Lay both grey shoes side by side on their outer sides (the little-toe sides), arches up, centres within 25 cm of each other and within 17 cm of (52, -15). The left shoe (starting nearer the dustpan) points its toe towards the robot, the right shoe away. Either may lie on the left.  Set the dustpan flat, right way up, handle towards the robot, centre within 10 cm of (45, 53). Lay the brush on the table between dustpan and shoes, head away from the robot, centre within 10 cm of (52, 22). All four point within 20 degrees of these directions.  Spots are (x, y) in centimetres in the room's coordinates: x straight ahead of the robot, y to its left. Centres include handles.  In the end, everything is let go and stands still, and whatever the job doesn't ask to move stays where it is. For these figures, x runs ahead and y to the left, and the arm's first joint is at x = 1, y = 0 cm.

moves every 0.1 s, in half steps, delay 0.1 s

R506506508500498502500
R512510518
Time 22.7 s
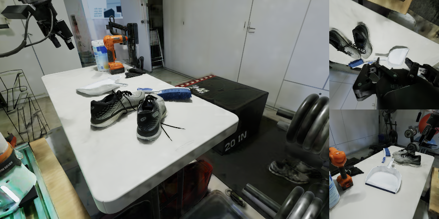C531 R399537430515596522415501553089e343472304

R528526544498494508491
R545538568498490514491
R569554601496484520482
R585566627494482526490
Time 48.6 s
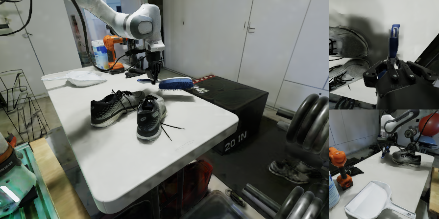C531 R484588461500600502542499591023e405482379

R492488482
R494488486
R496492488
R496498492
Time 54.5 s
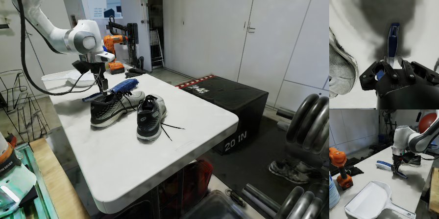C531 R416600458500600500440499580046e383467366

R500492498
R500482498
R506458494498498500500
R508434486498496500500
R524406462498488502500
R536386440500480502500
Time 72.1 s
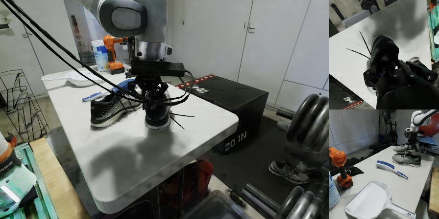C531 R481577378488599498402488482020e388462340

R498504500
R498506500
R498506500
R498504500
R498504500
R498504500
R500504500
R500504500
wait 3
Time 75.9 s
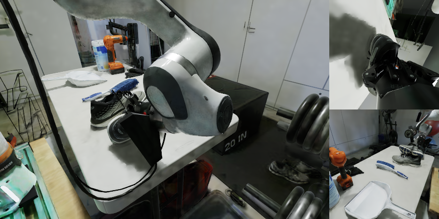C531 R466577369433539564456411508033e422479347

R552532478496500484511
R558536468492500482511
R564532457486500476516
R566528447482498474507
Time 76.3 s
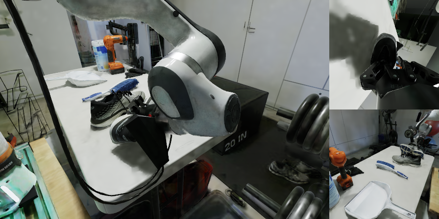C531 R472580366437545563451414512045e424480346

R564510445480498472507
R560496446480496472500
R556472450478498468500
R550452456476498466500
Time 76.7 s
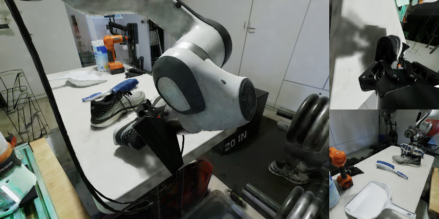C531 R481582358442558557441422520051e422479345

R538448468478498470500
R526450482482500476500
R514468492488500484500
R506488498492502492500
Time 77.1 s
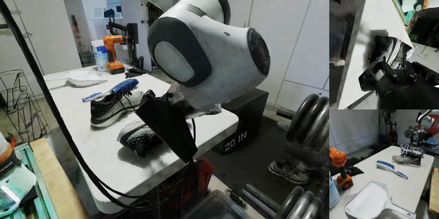C531 R486573354450570550432432526051e417475344

R500504498496502496500
R498512498
R498514498
R500512498
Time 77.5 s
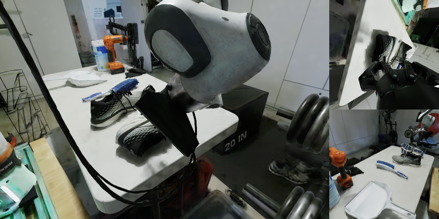C531 R486573354450571550432432527051e416474344

R500508500
hold
hold
hold
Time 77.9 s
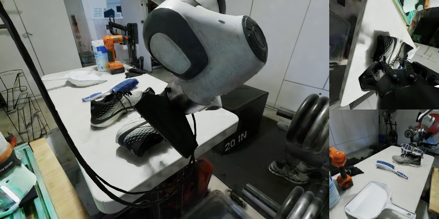C531 R486575353451572549431433528051e415474344

hold
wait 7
R500492500
R500484500
R490472514494502494500
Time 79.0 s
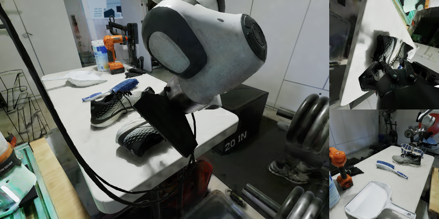C531 R486574353451572550431433528051e414472344

R478462526490504490500
R452456552478508482500
R429454577470514474500
R401460605462518466500
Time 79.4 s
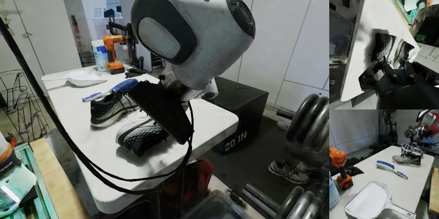C531 R484570358458580543427442535051e402468341

R377468625458522460500
R363474633456522456500
R359480631454524454500
R365486623454524452500
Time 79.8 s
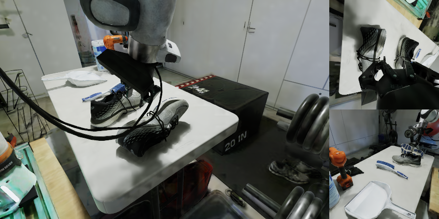C531 R465566381481596522421472555051e374461329

R373492615452524454500
R393496597454524458500
R413500581458522464500
R444502554468518474500
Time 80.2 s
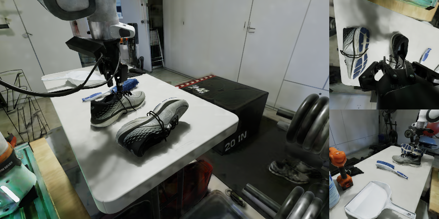C531 R449565397501600502423500564051e359462324

R470502536476516482500
R492502514486512492500
R504502502490508496500
R510502496494506500500
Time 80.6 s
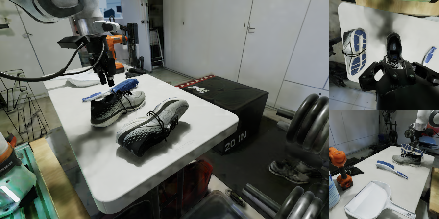C531 R444565402509599494426511567051e356462325

R510502496494506502500
R508502496494504502500
R510502496494504502500
R508502496494504502500
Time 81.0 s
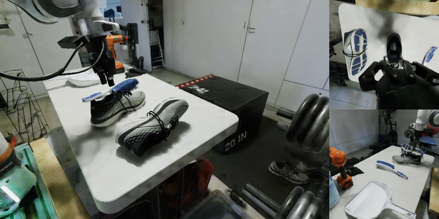C531 R444565401510599494427511568051e356462325

R508502498496504502500
R506500500
hold
hold
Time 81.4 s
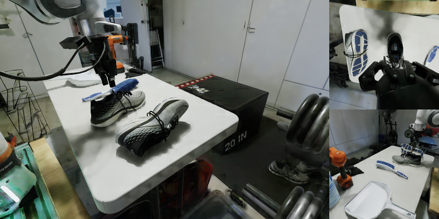C531 R445565401509599492428512569051e357462326

hold
R496498498
hold
hold
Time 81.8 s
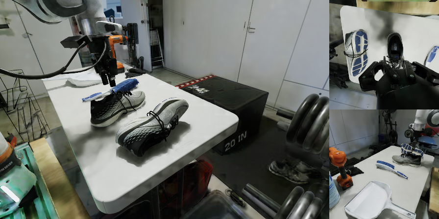C531 R445565401509599492428512569051e357462327

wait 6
R498510496
R496522492
R494552486
R496576482500498500500
R500596484
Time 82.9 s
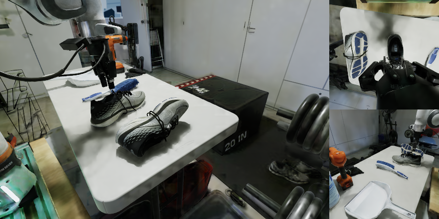C531 R444569399508599491428512569051e358462327

R504610486
R510606492
R512600498
R514580502
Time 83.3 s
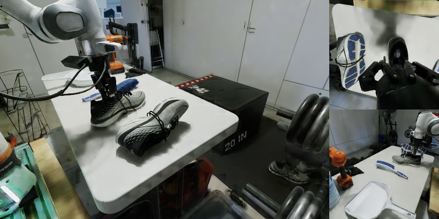C531 R443583396508599490428512568051e361461330

R514566506
R514546508
R512532510
R510522510
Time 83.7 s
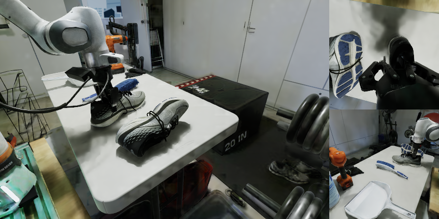C531 R444590395507599490428512568051e365460334

R510516508
R510514508
R510514508
R508514508
R508516508
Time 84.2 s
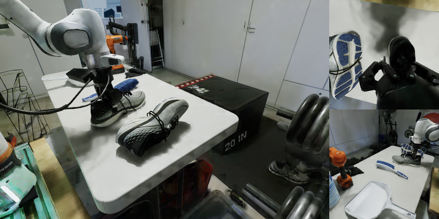C531 R444591396508599490428512568051e366460334

R506514506502500498460
R504510504502500498460
R504508502502500498460
R502502500502500498460
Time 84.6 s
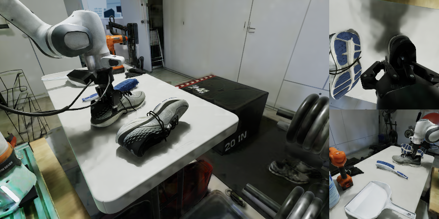C531 R444592396508599491427512568031e367460335

R500500500502500500469
R496500502502500500478
R496498502502500500478
R496498502502500500478
R496498502
R496498502
R496498502
R496498502
R496498502
R496498502
R496492504
R496486504
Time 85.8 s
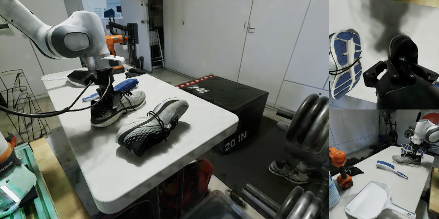C531 R445592396509599492428512568023e366460335

R496464504
R498444504
R498424502
R498410500
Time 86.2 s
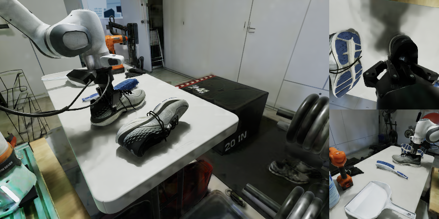C531 R445589396510599492428513568023e364461333

R498418500
R498430502
R498452500498496504490
R498466500498496506490
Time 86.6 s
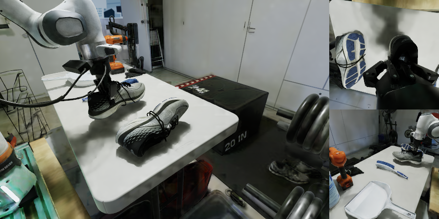C531 R445581396511599493429513569023e360461329

R500476502498496506490
R500478502498496506490
R500478502498496506490
R500478502498496506490
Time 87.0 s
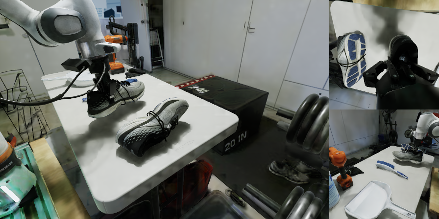C531 R444580396511599492429513569023e359461328

R502480502498498506490
R502484502
R500492500
hold
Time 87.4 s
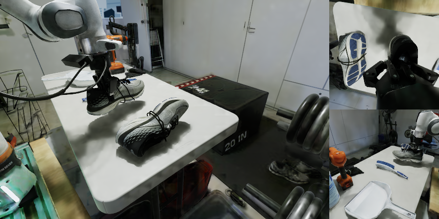C531 R445577396509599492428512568023e359461328

hold
R498504500
R500504500
R500504500
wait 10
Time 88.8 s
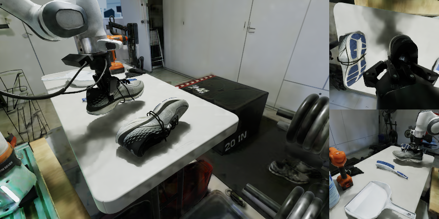C531 R444578396508599491427512568023e359461328

hold
R502494502502508498490
R500490504500514498490
R500474506500534498490
R500460510500550498490
R500440514498568498490
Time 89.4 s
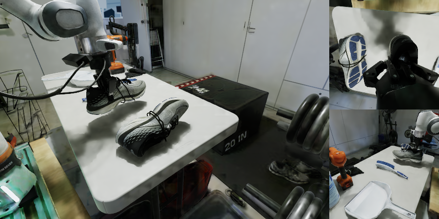C531 R444577397507599491436511576023e359461329

R500426516498582498490
R500416516498592500490
R500414516496598500490
R504420520496600500490
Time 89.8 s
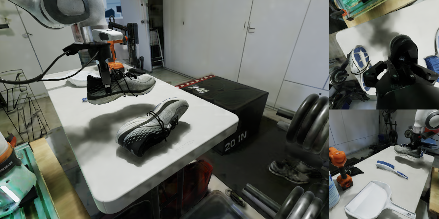C531 R443568400503599490474511596023e358462330

R506428524494600500490
R514444534490600500490
R524460540484598502490
R534478550474598508490
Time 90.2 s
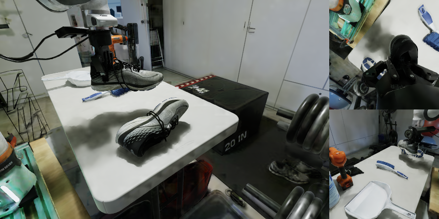C531 R444558403498599488523512597023e360461335

R542490556466596512490
R548498560462594518490
R554500560458590522490
R558500558458588526490
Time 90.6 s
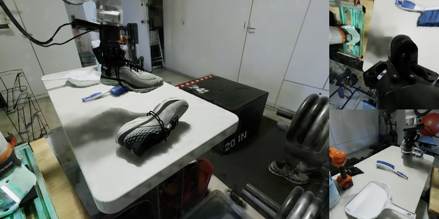C531 R447557410483596478563528573022e375462345

R562498558458588530490
R562494560460590534490
R559492564466592540490
R555492564470592544490
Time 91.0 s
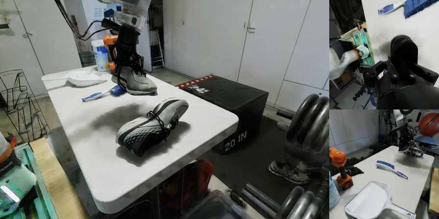C531 R453558418458587475581548533022e397468355

R554494562474590546490
R552498558478588548490
R548502556482588548490
R544510552488588550490
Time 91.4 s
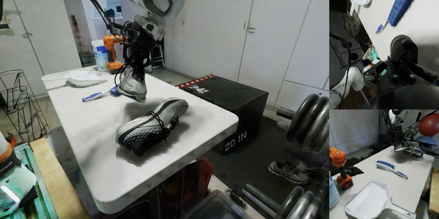C531 R459560426432573494574567492022e415478360

R542516548492588552490
R538520544498588552490
R538526544502588550490
R534534544506586546490
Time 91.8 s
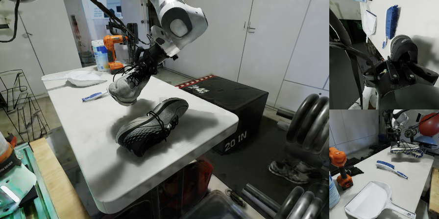C531 R466563434421554528545583466022e424484358

R528538540508582544490
R516542532508568536490
R508546524506556530490
R498548514502536520490
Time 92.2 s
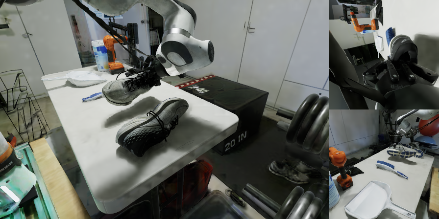C531 R471570439429537559515591461022e427485354

R494546508500522514490
R492538504498512508490
R496530502500506504490
R496520502
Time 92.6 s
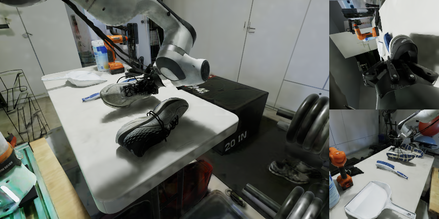C531 R471578440432534565507591460022e428486354

R498512502
R496506502
R496504502
R500506498498502500514
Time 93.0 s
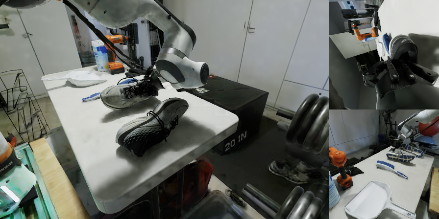C531 R471578440432534565507591460022e429487354

R504508496
R514514484492502494512
R526518474488502490506
R536522462482502484509
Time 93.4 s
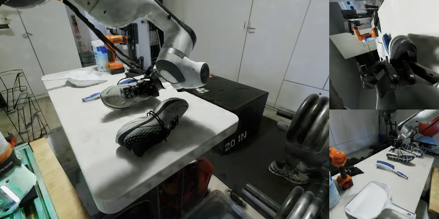C531 R472579439434535566507591459035e428486354

R540524452476500480510e486490508
R544522446472498478517
R546518446470498478508
R544506448468498476507
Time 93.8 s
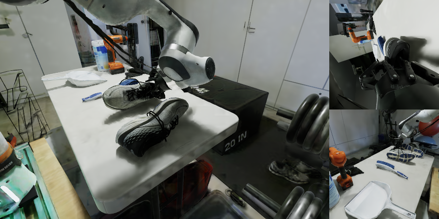C531 R479581433438547563516586452052e427485354

R544494448468498476500
R540472452466500474500
R536456454464500474500
R526454462468502478500
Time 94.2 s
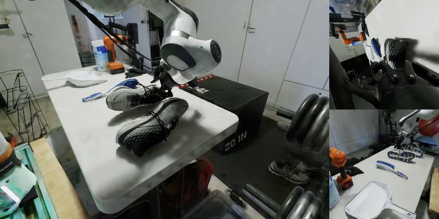C531 R486579426444561556526577441052e424482354

R516462470474502482500
R506482478480502488500
R502502482486500494500
R498514484488502498500
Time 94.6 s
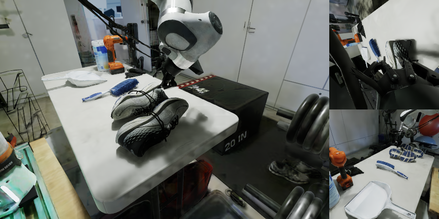C531 R489571424449570551532570436052e419478353

R496520486490502500500
R496520486490502500500
R496520488490502500500
R496516490492500500500
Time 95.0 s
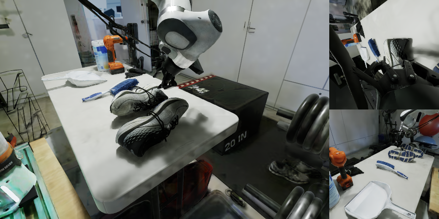C531 R489573423449571549531568434052e419478354

R498508494
R498504498
R500500500
hold
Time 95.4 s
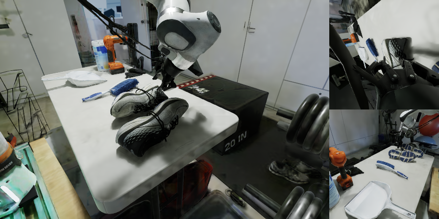C531 R488574423449572548531567433052e418478354

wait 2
R500490500
R500482500
R496454496496500496509
R490428490492500490509
R478390482484500482523
R464364474478500474515
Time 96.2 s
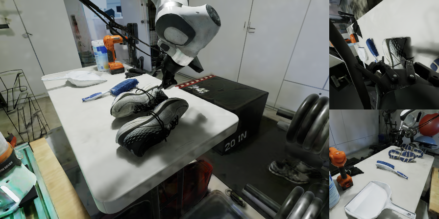C531 R489568422453576545534563430062e414475353

R452360470474500472526
R446370466472500470517
R452404470478500476511
R460438476484502484500
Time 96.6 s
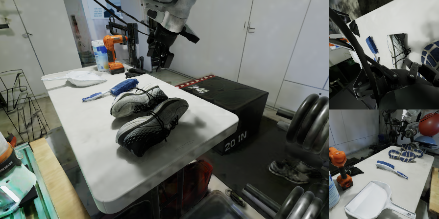C531 R484547418465588533543547423088e401467350

R472474484490502492500
R482498490494502498500
R488508496
R492508500
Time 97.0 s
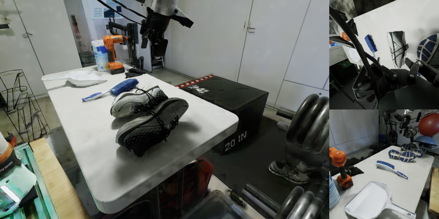C531 R481544416469590531545542421089e394464349

R496504502
hold
Re506500496
R498502504e506500494
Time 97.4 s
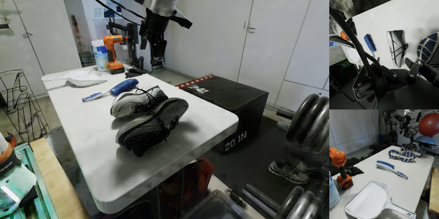C531 R481544416469590530545542421089e393464350

R498502504e506500494
R500502504e506500494
hold
hold
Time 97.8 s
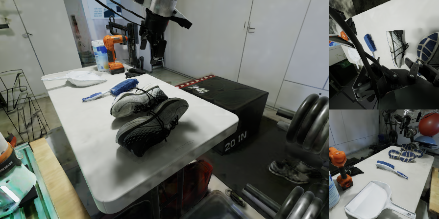C531 R481544416469590530545542421089e393464350

hold
hold
hold
hold
hold
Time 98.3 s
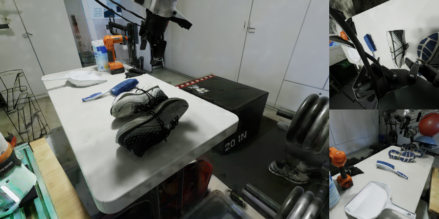C531 R481544416469590530545542421089e393464350

hold
hold
hold
hold
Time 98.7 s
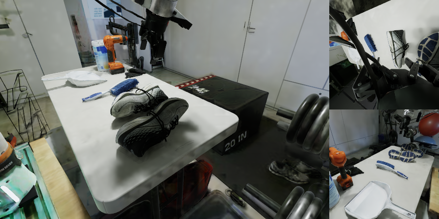C531 R481544416468590530545542421089e393464350

hold
hold
hold
hold
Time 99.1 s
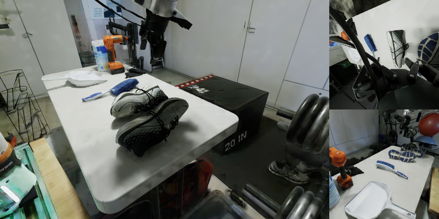C531 R481544416468590530545542421089e393464350

hold
